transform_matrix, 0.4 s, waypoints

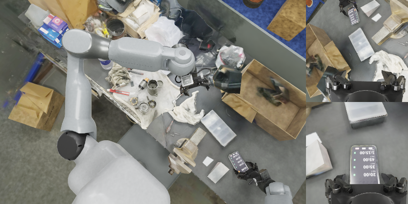R 449 -441 18, 14 37 -92, 93 -36 -1, 89. L 499 15 390, 17 -41 -90, -74 55 -39, 89. Camera 145 -20 1322, 19 17 -97, 66 -75 0
right matrix: 0.337 0.932 0.136 0.449 0.856 -0.364 0.367 -0.441 0.391 -0.008 -0.920 0.018; gripper: 0.089
left matrix: -0.652 -0.740 0.167 0.499 -0.729 0.550 -0.408 0.015 0.210 -0.387 -0.898 0.390; gripper: 0.089

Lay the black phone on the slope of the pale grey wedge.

right matrix: 0.336 0.932 0.139 0.451 0.856 -0.363 0.367 -0.438 0.393 -0.005 -0.920 0.009
left matrix: -0.651 -0.740 0.168 0.499 -0.729 0.549 -0.408 0.014 0.210 -0.388 -0.897 0.390
